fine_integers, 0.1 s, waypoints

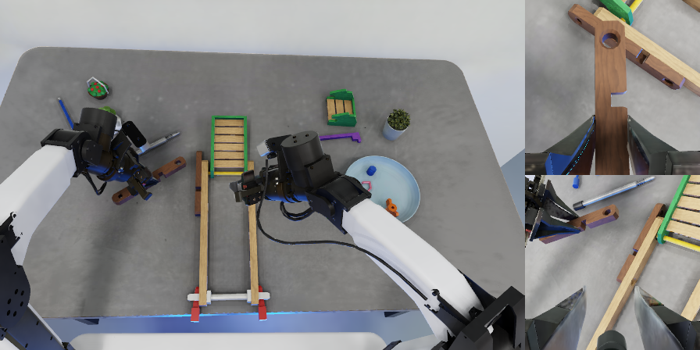R 336 -12 194, 34 68 -65, 50 -72 -48, 36. L 392 189 101, 23 -43 -87, -78 -61 10, 24. Camera 3 -1 842, 48 -7 -88, -1 -100 8
33566,-1229,19361,-23307,-4927,-6803,3560,39186,18907,10072,25103,-11831,5902,2378

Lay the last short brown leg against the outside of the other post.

33769,-831,19361,-23274,-7311,-8596,3690,36154,14931,15072,24422,-11762,5402,0
